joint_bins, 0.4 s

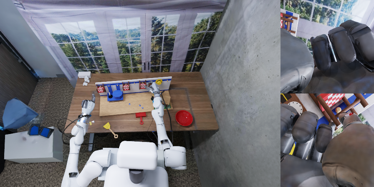R joints -43 4 -14 -103 -42 -32 16, 702 -64 231, 51 68 -53, -76 64 9, 14, tips -52 -146 240, -49 -166 240, -21 -128 155, -1 -126 152, 16 -134 143. L joints 94 32 -32 -124 98 -5 13, 499 422 273, 76 51 -41, 60 -29 75, 92, tips -85 121 215, -87 229 213, -33 154 119, -11 157 116, 4 170 108. Camera -157 -15 1381, 55 0 -83, 1 -100 0

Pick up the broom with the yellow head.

123 125 130 119 128 127 132 79 125 133 130 126 122 130 128 128 128 128 128 128 128 128 128 146 127 128 114 136 123 122 255 128 128 128 128 128 128 128 128 128 128 128 128 128 128 128
